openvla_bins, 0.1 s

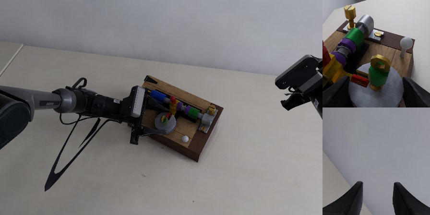R 333 -94 571, 11 -61 78, 59 -59 -55, 32. L 3 40 709, 93 25 28, -15 93 -34, 60. Camera 697, 0 -60 -80

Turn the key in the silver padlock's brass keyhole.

110 127 139 108 129 118 79 128 128 128 128 128 128 49
